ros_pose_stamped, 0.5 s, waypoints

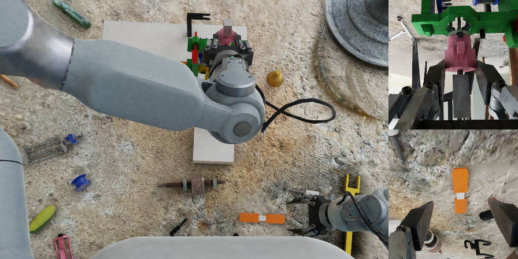R 177 -233 67, 3 48 -87, -100 5 -1, 63. L 523 -57 384, 76 -4 -64, 5 100 0, 32. Camera 104 12 1201, 26 0 -97, -1 -100 0
right_pose: {position: {x: 0.1771, y: -0.2326, z: 0.0674}, orientation: {x: -0.669, y: 0.700, z: 0.171, w: 0.183}}
right_gripper: {position: 0.0634}
left_pose: {position: {x: 0.5229, y: -0.0567, z: 0.3842}, orientation: {x: 0.024, y: 0.907, z: -0.010, w: 0.421}}
left_gripper: {position: 0.0318}

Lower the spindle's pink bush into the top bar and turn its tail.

right_pose: {position: {x: 0.1771, y: -0.2324, z: 0.0673}, orientation: {x: -0.669, y: 0.700, z: 0.171, w: 0.183}}
right_gripper: {position: 0.0639}
left_pose: {position: {x: 0.5235, y: -0.0566, z: 0.3695}, orientation: {x: 0.023, y: 0.906, z: -0.010, w: 0.422}}
left_gripper: {position: 0.0000}
